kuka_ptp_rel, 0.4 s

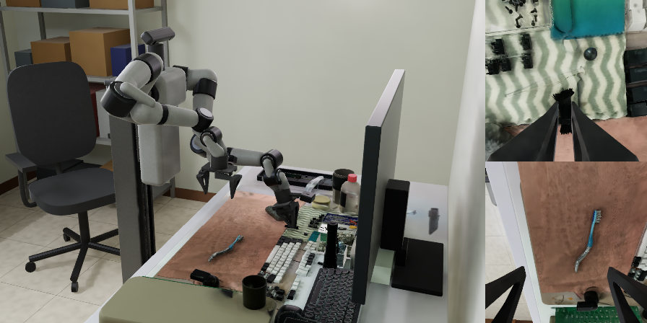R joints -55 73 -76 -141 -7 58 -58, 301 -184 173, -1 -2 -100, 100 1 -1, 89. L joints 8 -34 -11 -86 -33 74 1, 507 -19 18, 35 -5 -94, -12 -99 1, 14. Camera 936 -1643 863, -33 88 -34, 93 35 0

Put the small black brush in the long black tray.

L: PTP_REL {A1 0.76, A2 13.69, A3 -9.46, A4 -18.22, A5 2.83, A6 5.10, A7 -9.42}
L: GRIP(8.1)
